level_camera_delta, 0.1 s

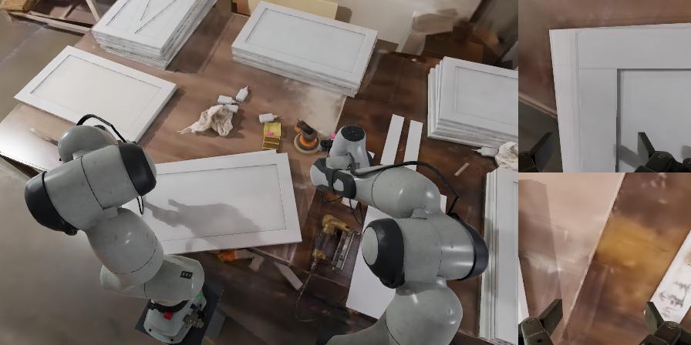R 272 1115 549, 1 100 3, 100 -1 1, 88. L -491 1115 536, -1 100 -1, 99 1 12, 88. Camera 1203, 0 88 47, 100 0 0

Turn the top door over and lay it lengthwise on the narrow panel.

R471494482495500498500 L500514500500501500500
